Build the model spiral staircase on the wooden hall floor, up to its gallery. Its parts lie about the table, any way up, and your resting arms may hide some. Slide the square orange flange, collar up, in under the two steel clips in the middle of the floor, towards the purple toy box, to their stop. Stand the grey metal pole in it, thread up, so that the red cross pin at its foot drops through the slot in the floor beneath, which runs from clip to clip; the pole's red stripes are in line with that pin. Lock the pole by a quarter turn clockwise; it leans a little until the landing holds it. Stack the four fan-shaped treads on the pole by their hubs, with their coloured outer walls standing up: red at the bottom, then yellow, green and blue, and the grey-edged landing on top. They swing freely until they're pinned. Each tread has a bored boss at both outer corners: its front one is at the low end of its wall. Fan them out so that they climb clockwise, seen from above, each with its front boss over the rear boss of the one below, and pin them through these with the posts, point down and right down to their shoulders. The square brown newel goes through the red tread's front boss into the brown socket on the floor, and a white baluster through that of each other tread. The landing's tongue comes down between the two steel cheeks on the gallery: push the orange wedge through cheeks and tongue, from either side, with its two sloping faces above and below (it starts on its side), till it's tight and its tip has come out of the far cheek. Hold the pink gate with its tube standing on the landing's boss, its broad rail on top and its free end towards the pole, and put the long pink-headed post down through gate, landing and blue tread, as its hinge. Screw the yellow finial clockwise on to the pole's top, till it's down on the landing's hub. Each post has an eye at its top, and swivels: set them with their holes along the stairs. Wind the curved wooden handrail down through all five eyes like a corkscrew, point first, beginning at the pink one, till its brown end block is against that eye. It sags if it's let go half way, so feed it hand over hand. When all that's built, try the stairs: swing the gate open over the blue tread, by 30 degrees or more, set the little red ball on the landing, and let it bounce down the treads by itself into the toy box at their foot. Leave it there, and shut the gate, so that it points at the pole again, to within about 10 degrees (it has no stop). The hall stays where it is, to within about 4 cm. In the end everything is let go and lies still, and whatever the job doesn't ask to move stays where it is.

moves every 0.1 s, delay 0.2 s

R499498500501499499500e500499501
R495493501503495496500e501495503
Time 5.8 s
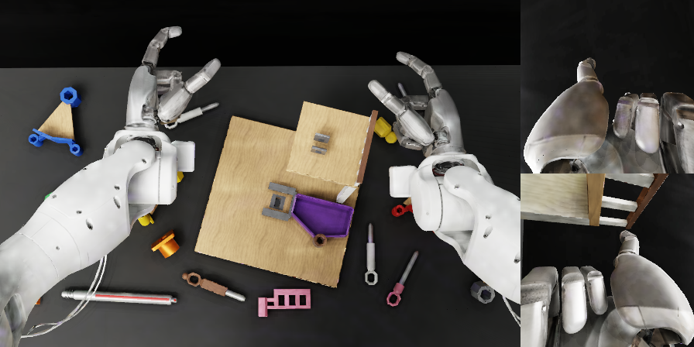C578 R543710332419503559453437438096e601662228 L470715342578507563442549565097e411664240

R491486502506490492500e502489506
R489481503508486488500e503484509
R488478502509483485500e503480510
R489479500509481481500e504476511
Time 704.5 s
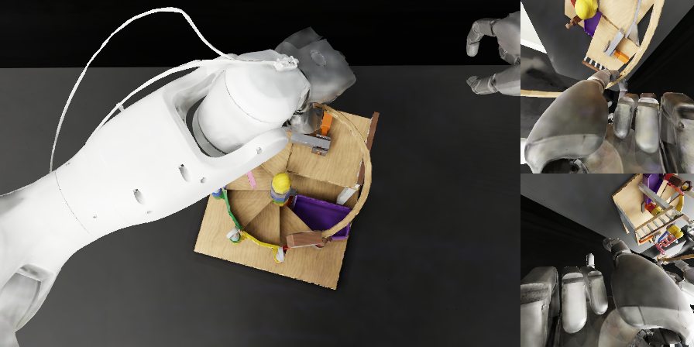C578 R570694331474597502491500400033e610629232 L515686313511599498546497589006e423644254

L499500500e499500499
L496500499501499500498e496501498
L496500499e494501498
L498500500e497501499
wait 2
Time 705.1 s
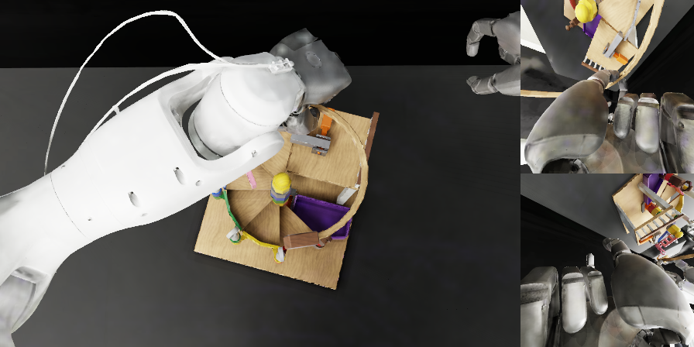C578 R570694331474597502491500400033e610629232 L514686313511599499545496589006e422645254

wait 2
L498501500501498500498
L497501501501496500498
L498502501500496499498
L498502501500497499498
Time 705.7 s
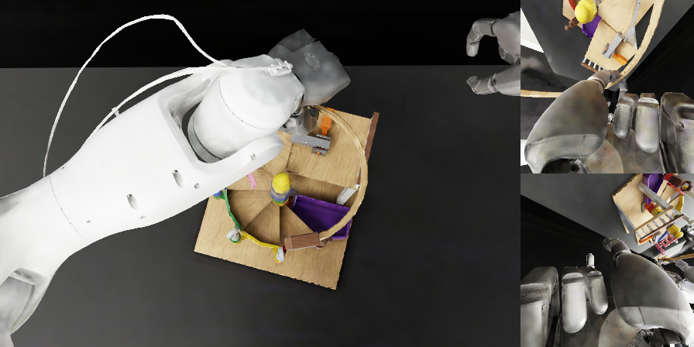C578 R570694331474597502491500400033e610629232 L513686314511599501542495591006e422645253

L497501501500497500498
L497501501500496500498
L498501501500496500498
L498501501499497500498
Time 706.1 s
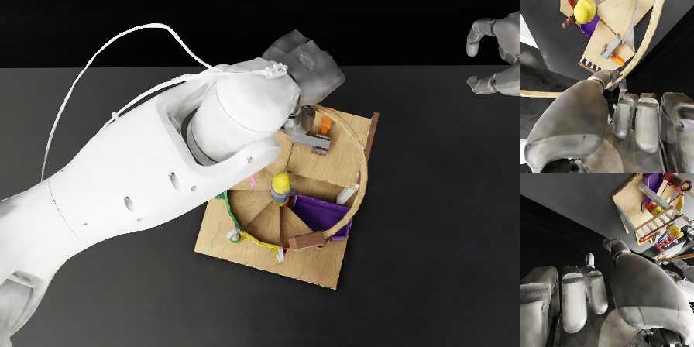C578 R570694331474597502491500400033e610629232 L512687314511599501537494593006e421647253

L497502500499497500498
L497502501500496500498
L497501501500496500498
L497501501500496500498
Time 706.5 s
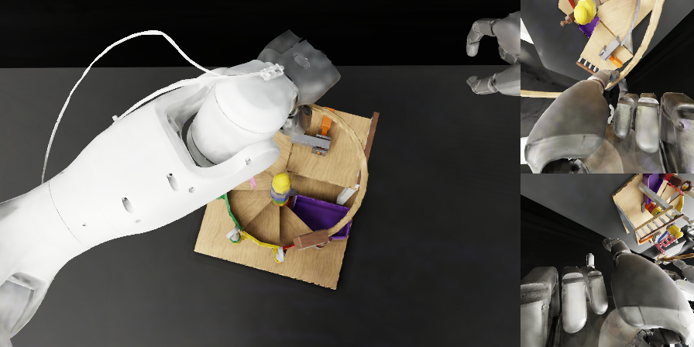C578 R570694331474597502491500400033e610629232 L511688314511599502532495594006e421647253

L497501501500496500498
L498501500500497500498
L498501500500497500498
L497501501500496499498
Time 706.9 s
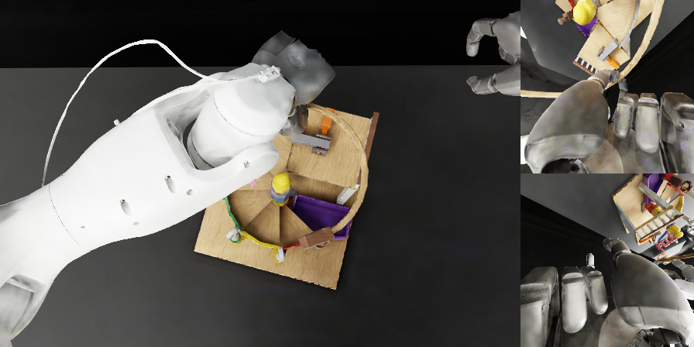C578 R570694331474597502491500400033e610629232 L509688315511599502527495596006e421649252

L497501501500496499498
L497502501500496500498
L497502501500496500498
L497501500499497500498
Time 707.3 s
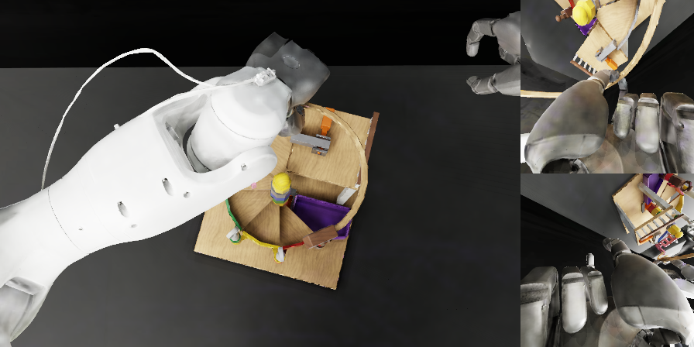C578 R570694331474597502491500400033e610629232 L508689315511599503521494598006e420650252

L497501500499497500498
L497501501500496500498
L498501500500496500498
L498501500500496500498
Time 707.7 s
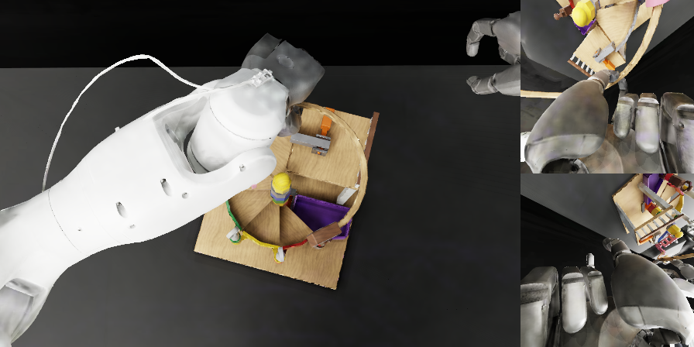C578 R570694331474597502491500400033e610629232 L506689316510599503516495599006e420650251

L497501501500496499498
L498501500e500507498
hold
hold
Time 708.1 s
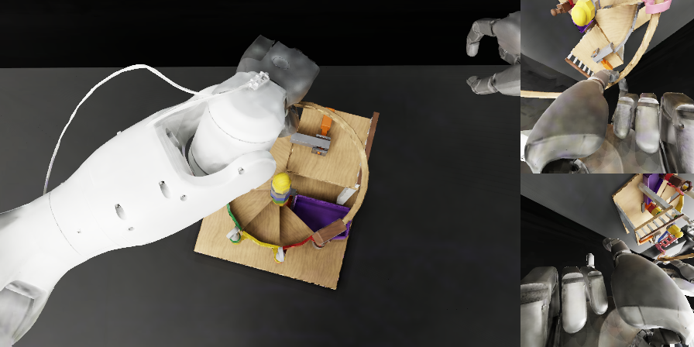C578 R570694331474597502491500400033e610629232 L505689316511599504511495599006e420652251

hold
hold
R498497496500498499500e502498498
R492489487501492497500e506494493
R486479477502486496500e511489487
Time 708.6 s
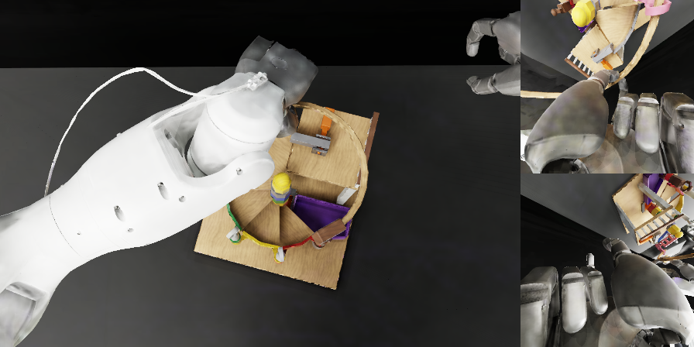C578 R570694330474597502492500400033e611628231 L505690316511599504511495599006e420653251

R482472467502482494500e514486481
R481469459503480492500e516485477
R481469455505480492500e516486473
R484472455505481491500e515489473
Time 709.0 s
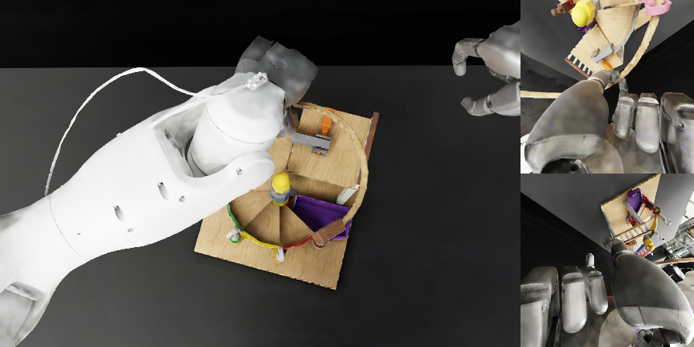C578 R562683316483599499519502402033e615624224 L505690316511599504511495599006e420653251

R488476459505483491500e512492475
R492482468505487493500e509495480
R496490481503493496500e505498487
R499496493e502499495
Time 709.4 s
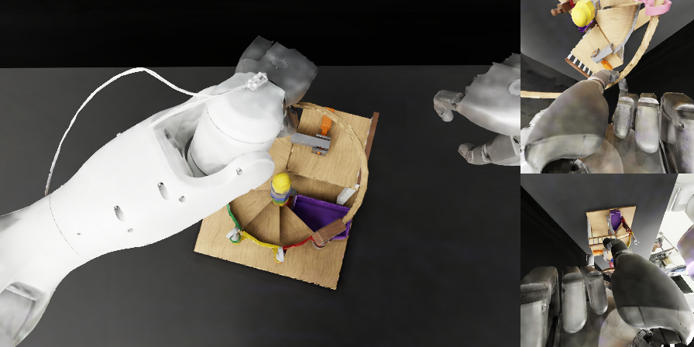C578 R555673298496600504544505410033e620620215 L505690316511599504511495599006e420653251

hold
hold
hold
hold
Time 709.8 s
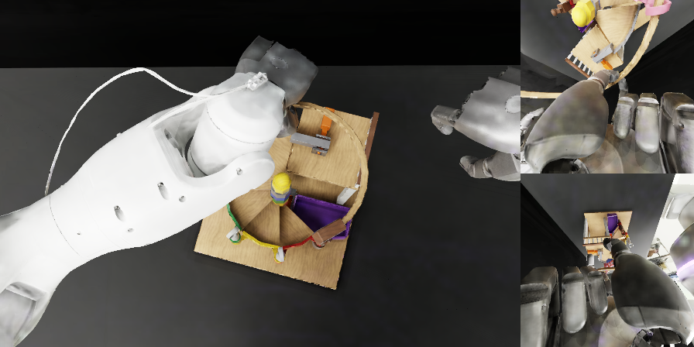C578 R555672296497600504545505411033e620618215 L505690316511599504511495599006e420653251

R486496495502495497500e497496505
R453488483507484490500e490486518
R427481467512473482500e480474529
R425481454516469478500e474466531
R442487453517472480500e474466524
R467494467512481486500e481476514
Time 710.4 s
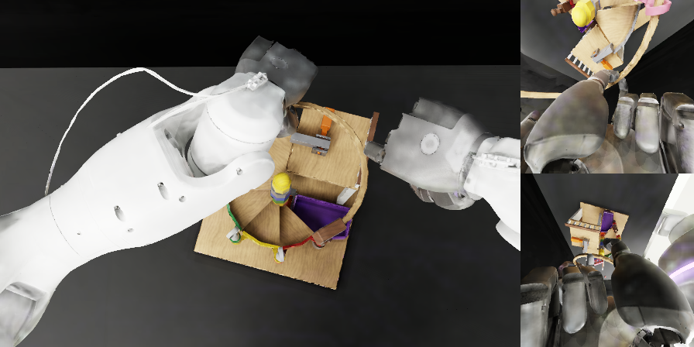C578 R529667282516596523574503433033e615611222 L505690316511599504511495599006e420653251

R489498488505493495500e492490505
R498499499
hold
hold
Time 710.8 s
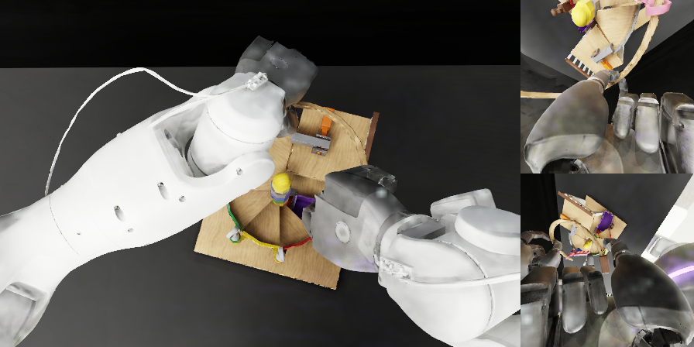C578 R521665273522591536584500446033e609604227 L505690316511599504511495599006e420653251

hold
R501502502500500500495
R502505503500500500495
R503505503
R503504503
R501503501
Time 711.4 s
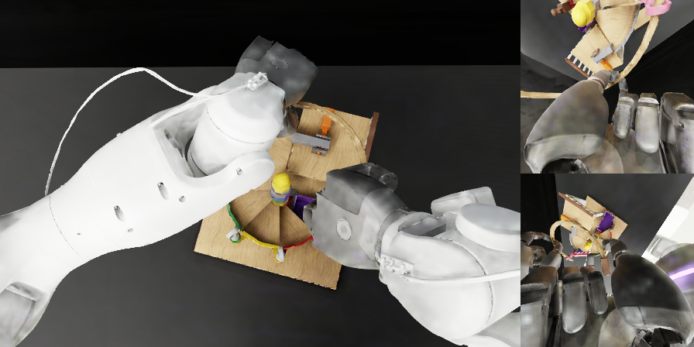C578 R522667275522591536584500446031e609604227 L505690316511599504511495599006e420653251

R501503501
R501504502
R501504502
R501503501
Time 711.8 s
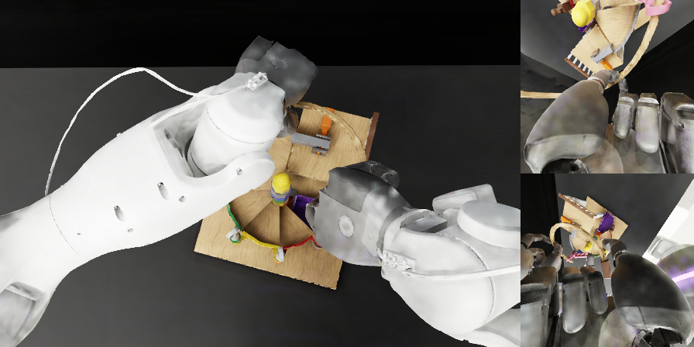C578 R522668275522591536584500446031e609604227 L505690316511599504511495599006e420653251

R501503501
R501503502
R501503502
R501503502
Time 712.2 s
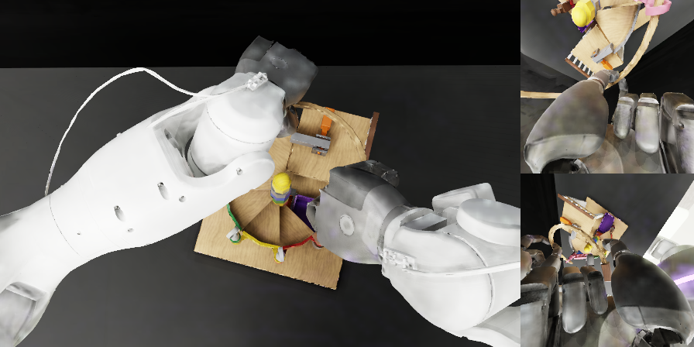C578 R522669276522591536584500446031e609605227 L505690316511599504511495599006e420653251

R501503502
R501503501
R501504501
R501504502
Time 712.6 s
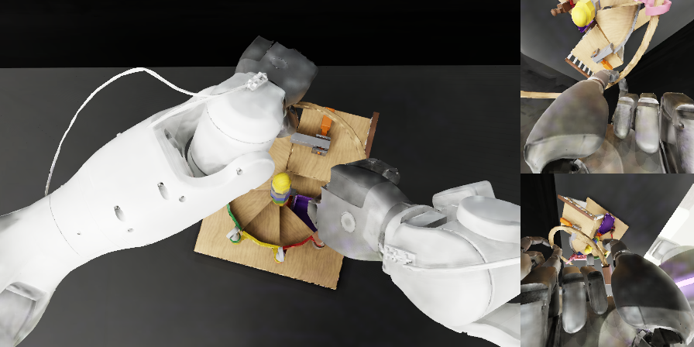C578 R523670276522591536584500447031e609605227 L505690316511599504511495599006e420653251

R501503502
R500501500500500500471
R500500500500499500471
hold
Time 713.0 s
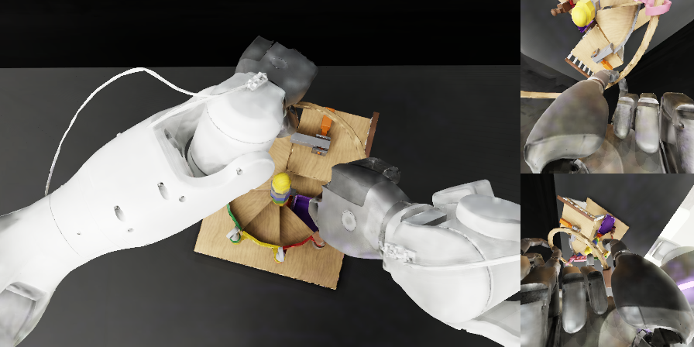C578 R523672277522591536584500446005e609606227 L505690316511599504511495599006e420653251

hold
hold
hold
hold
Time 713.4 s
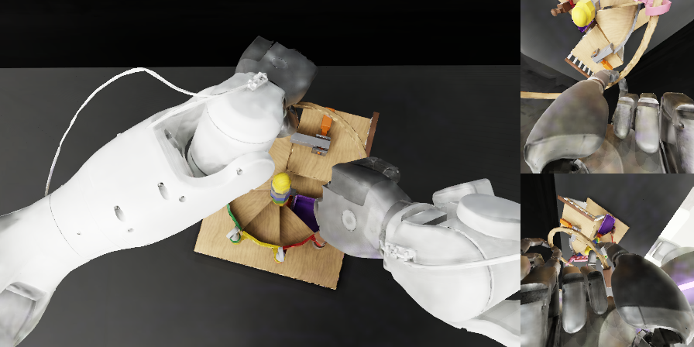C578 R523672277522591536585500447005e609606227 L505690316511599504511495599006e420653251

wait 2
L500500500500500500514
L500500500500500500506
L500499500500500500511
L500498500500500500511
L500498500500500500512
L500498500500500500507
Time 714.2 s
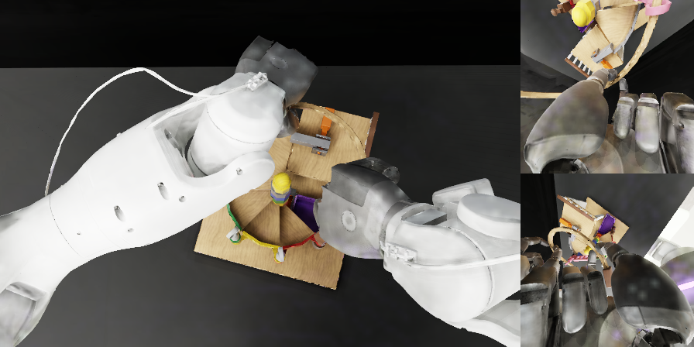C578 R523672277522591536585500447005e609606227 L505689316511599504511495599019e420653251

L499492500
L498487499
L498485500
L499484500e515534493
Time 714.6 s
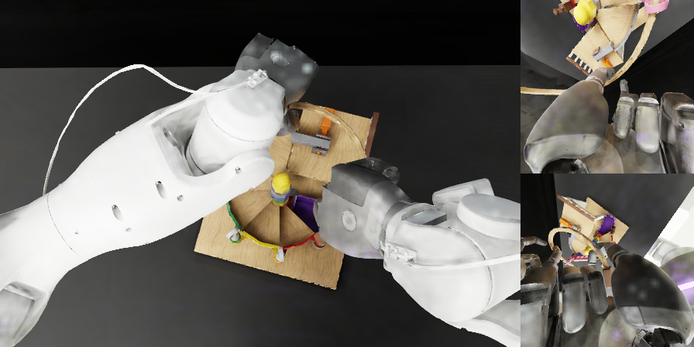C578 R523672277522591536585500447005e609606227 L505686316511599504512495599023e421655250

L499491499e516538492
L499506495
Le495491502
Le491485505
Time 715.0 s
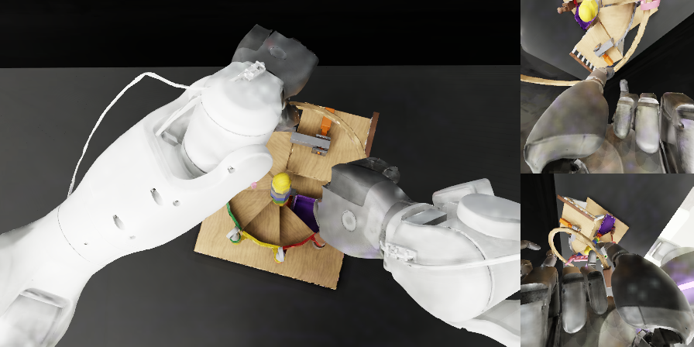C578 R523672277522591536585500447005e609606227 L504682316511599504511495599023e425663248

Le491484505
Le491484505
L495493501e502503499
L491487502e500501500
L490485501
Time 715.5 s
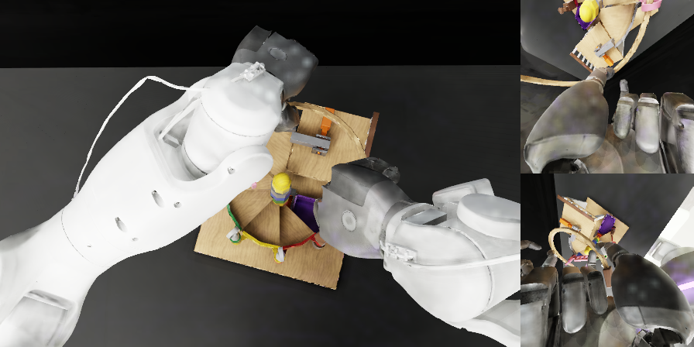C578 R523672277522591536585500447005e609606227 L503681316511599504511495599023e425664248

L488482502
L493490502
L498498500
hold
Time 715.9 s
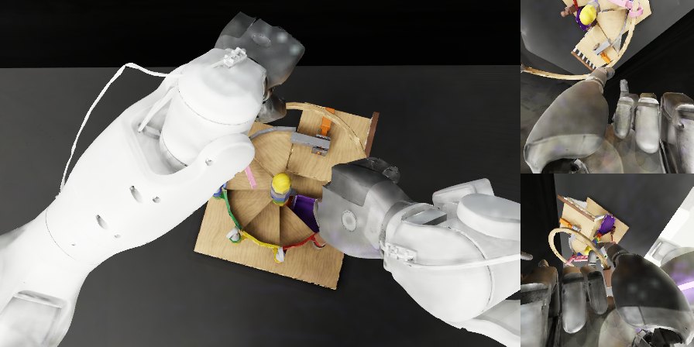C578 R523672277522591536585500447005e609606227 L500675317511599504511495599023e424663248

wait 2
L497502502e498499500
L487510507498498499500e490497498
L472518514496497498500e480493494
L457523519495496497500e471490491
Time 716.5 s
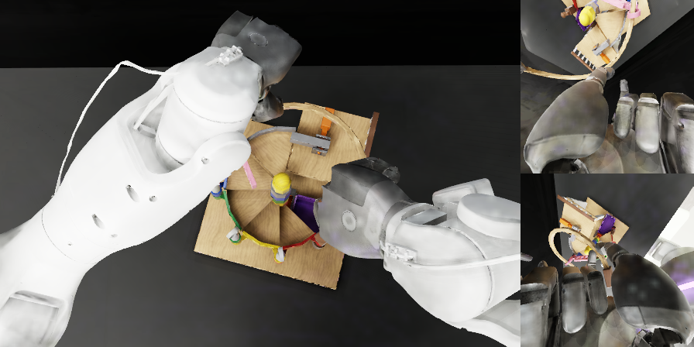C578 R523672277522591536585500447005e609606227 L496678319512599502510497599023e419661246

L442526522496494495500e464487486
L430526522497494494500e461485481
L419522520498493495500e461484478
L412517516500492495500e463483475
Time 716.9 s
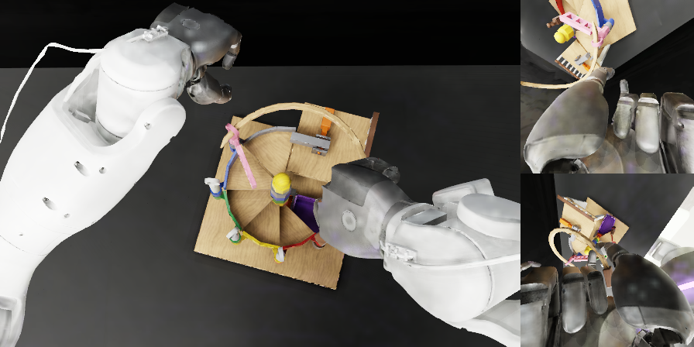C578 R523672277522591536585500447005e609606227 L474688326519598497503502600023e408657241

L411513511502493495500e466483473
L415508504503494496500e471484474
L425503499503495498500e477486476
L443501496502496499500e484489482
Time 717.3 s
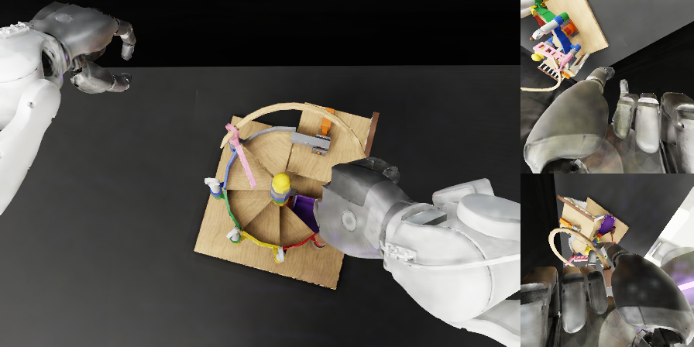C578 R523672277522591536585500447005e609606227 L433695331527596502493500600023e393650231

L467500497e491494489
L488499499e497498496
L498500500
hold
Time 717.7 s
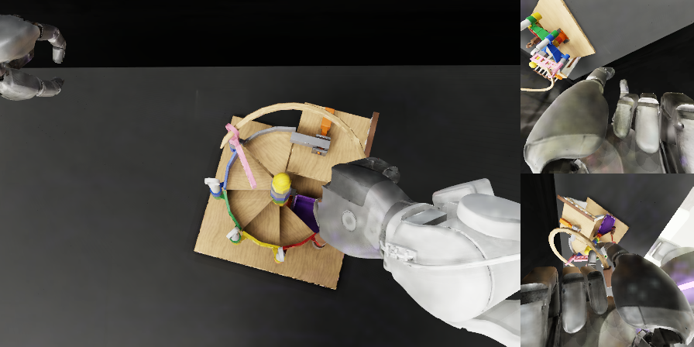C578 R523672277522591536585500447005e609606227 L421695330528596504490499599023e388647226

hold
hold
R501501501
R501502502500499500498
R501502503501498500498
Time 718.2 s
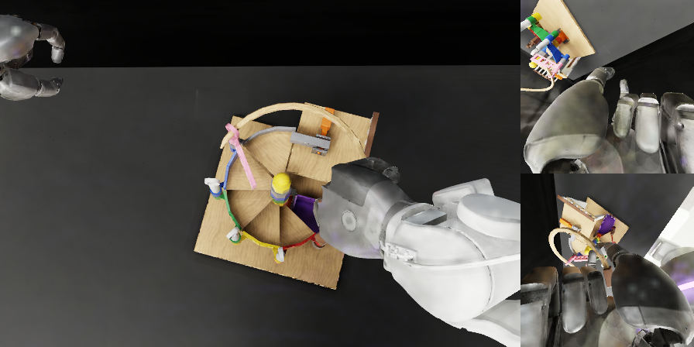C578 R523672277522591536585500447005e610606227 L421695330528596504490499600023e388647226

R502502503501497500498
R502502503
R501502503501498501498
R501502502
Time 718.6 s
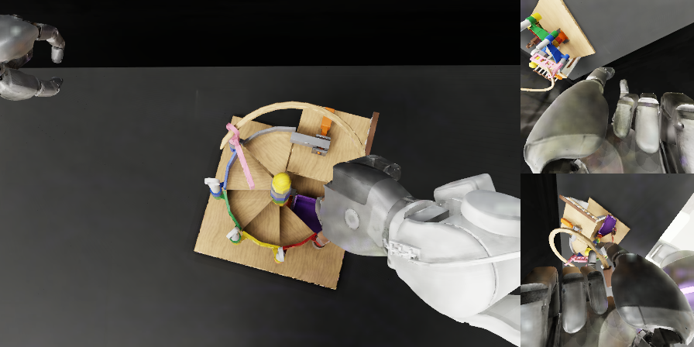C578 R524673278520590538587501450005e610606227 L421695330528596504490499600023e388647226

R502502502500498500498
R501501502500497500498
R501501503500496500498
R502501503500496500498
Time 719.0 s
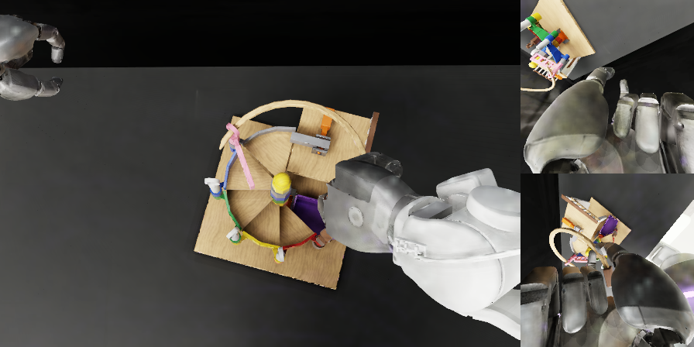C578 R524673279519590539588502453005e610607226 L421695330528596504490499600023e388647226

R502501503500496500498
R501501504500496500498
R501501503500496500498
R501502503500496500498
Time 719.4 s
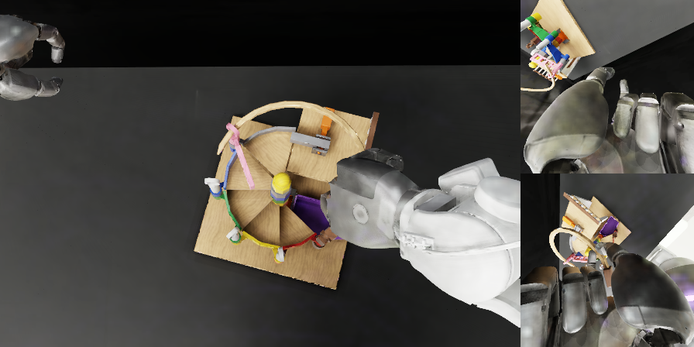C578 R525674281516590540591502459005e611607226 L421695330528596504490499600023e388647226

R501501503500497500498
R501501502
R501501502500497500498
R501501502500496500498e497492500
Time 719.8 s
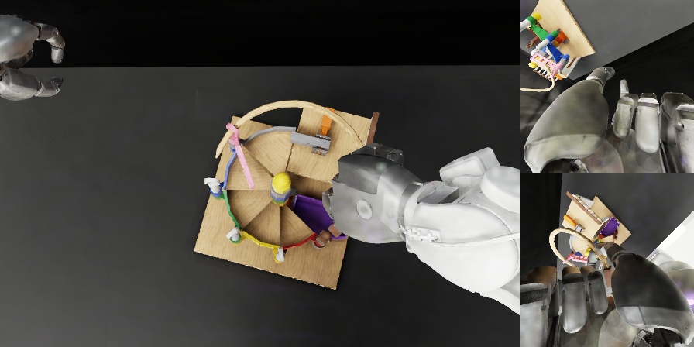C578 R526674282515590541593502462005e611606226 L421695330528596504490499600023e388647226

R501501503500496500498e496490500
R500500504500496500498
R501501503500496499498
R501501503500496500498
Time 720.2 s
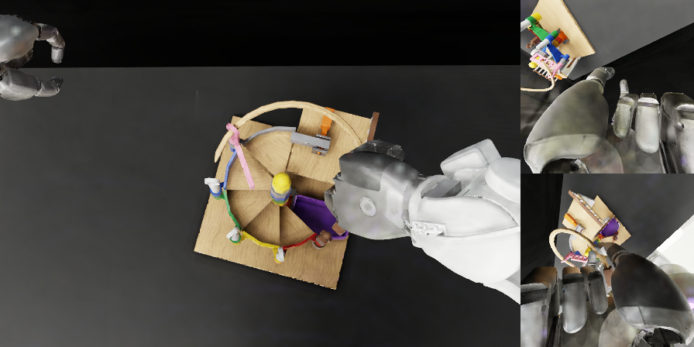C578 R526675283512590541595502468005e610605226 L421695330528596504490499600023e388647226

R501502503500496500498
R501502503500496500498e495490501
R501501503500496500498e493487501
R500499503
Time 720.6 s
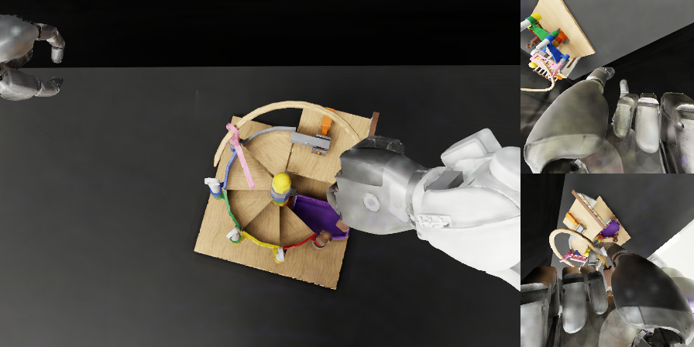C578 R527676284509590542597502475005e609603227 L421695330528596504490499600023e388647226

R500500502500498500498
R500501503500497500498
R501502503500496500498e494491502
R501502503500496500498e492488502
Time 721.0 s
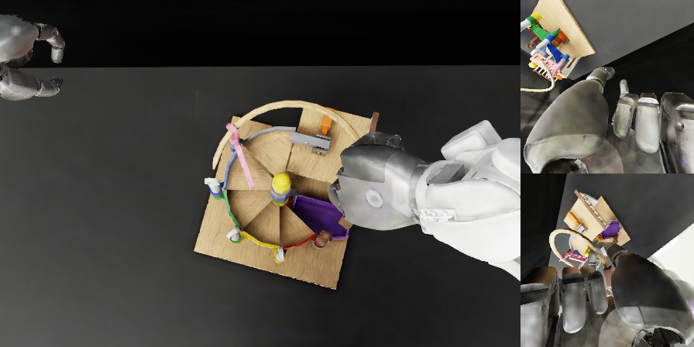C578 R527676285508590543598502479005e607600227 L421695330528596504490499600023e388647226

R500499504500496500498
hold
hold
hold
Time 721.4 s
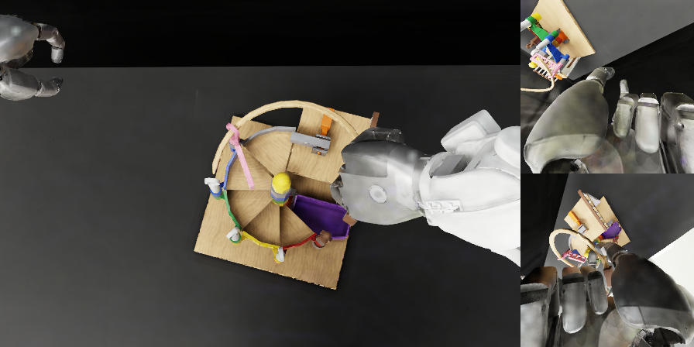C578 R528676287506590543598502483005e606598228 L421695330528596504490499600023e388647226

hold
R499501501500499500498
R499502502500497500498
R500502503501497499498
R500501503501497500498e491488502
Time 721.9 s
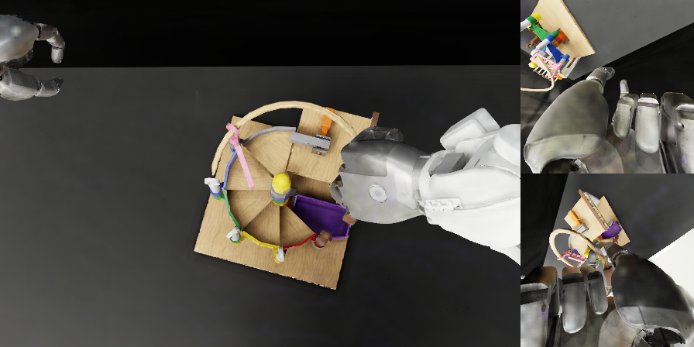C578 R527676287505590543599502485005e605598228 L421695330528596504490499600023e388647226

R499501503500497500498e489486503
R499499504
R500501503500497500498
R500502503500496500498
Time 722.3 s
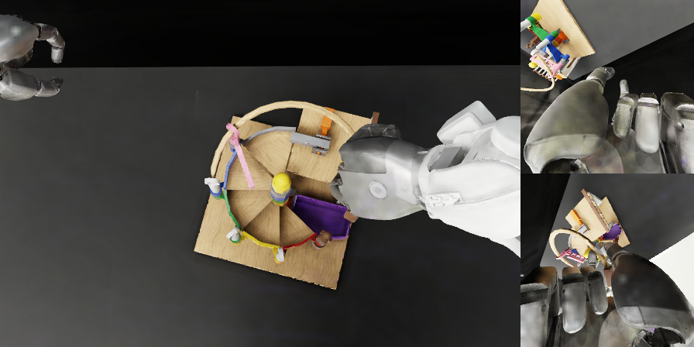C578 R527677289503590544599501489005e602595230 L421695330528596504490499600023e388647226

R500502503500496500498e489489503
R500501503500496500498e487486503
R500499504501496500498
R500501504500497500498
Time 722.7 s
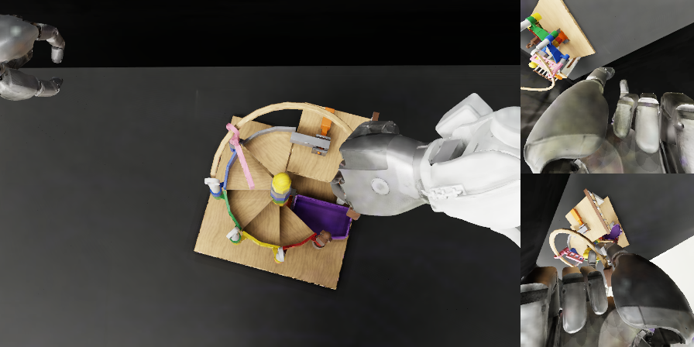C578 R527677290501590544600501495005e600593231 L421695330528596504490499600023e388647226

R500502503500497500498
R500501503500496500498e488490503
R500501503500496499498e486488504
R499500504500496499498
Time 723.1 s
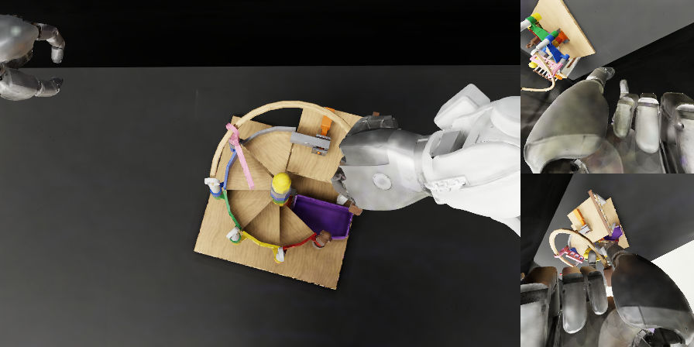C578 R528678291498590543600502500005e597592232 L421695330528596504490499600023e388647226

R500501504500496500498
R499501503500496500498
R499501503500497500498e487491503
Re489491501
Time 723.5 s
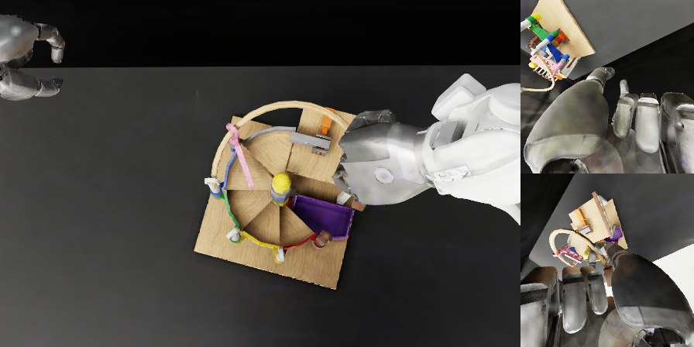C578 R527678293496590543600501506005e593590233 L421695330528596504490499600023e388647226

hold
hold
hold
L495493500
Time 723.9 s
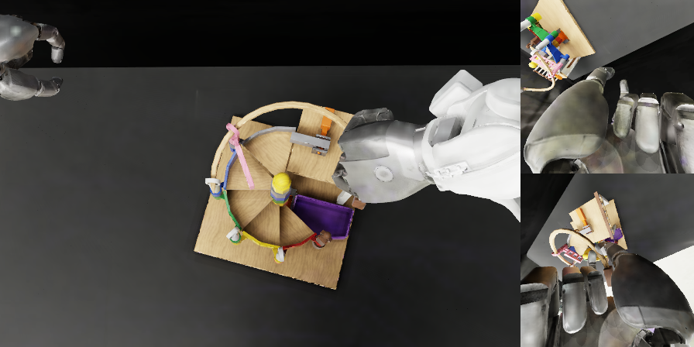C578 R527679293496590543600501508005e591588234 L421695330528596504490499600023e388647226

L491487500
L488483500
L487482500
L493489500
L499497500
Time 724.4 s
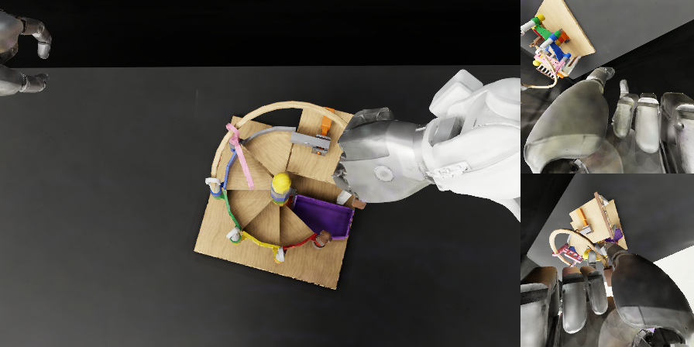C578 R527679293496590543600501508005e591588234 L416688330528596504490499600023e388645225

hold
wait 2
L509501501501502498500e501500502
L535502503500507494500e507500511
L569501504499514490500e515499523
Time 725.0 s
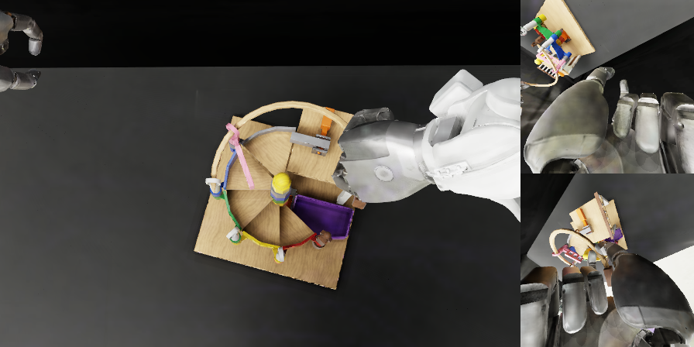C578 R527679293496590543600501508005e591588234 L417688330529596504491498600023e389645227

L595497502498520487500e523497532
L609493496498523486500e531492537
L615488489498525486500e536486539
L611485481498526488500e541481538
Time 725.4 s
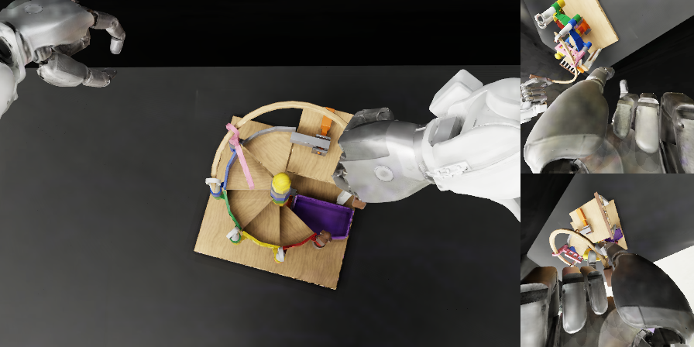C578 R527679293496590543600501508005e591588234 L455688330545589490519501598023e398642237

L601484474498524491500e543477534
L586484472499522494500e543474528
L570486474500519496500e541473522
L553489478500514498500e536476515
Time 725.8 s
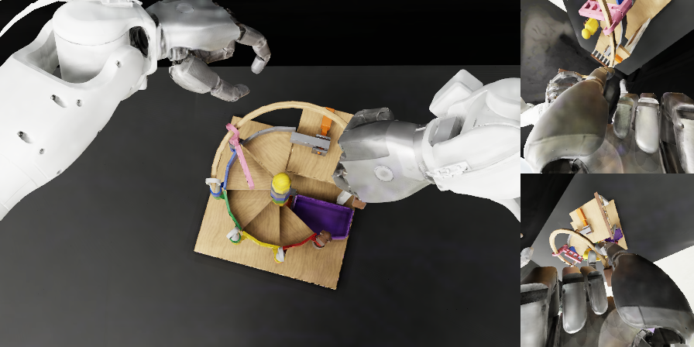C578 R527679293496590543600501508005e591588234 L499682320550581469553500585023e414634251

L536492484501510500500e527481509
L520495491501506500500e516489505
L507498497e506496502
hold
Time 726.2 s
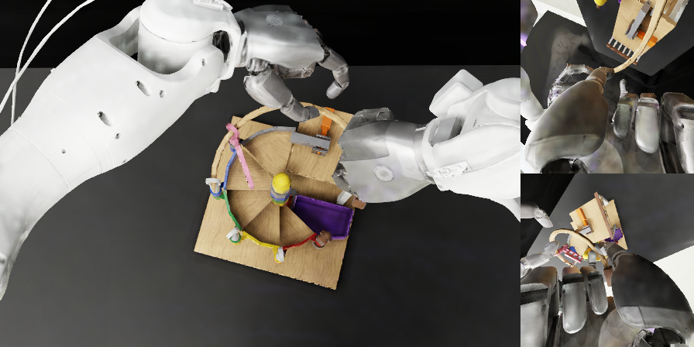C578 R527679293496590543600501508005e591588234 L515679312546580462566498575023e426626256

hold
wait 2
L501502500499501500505
L503505500499501501505
L503507499
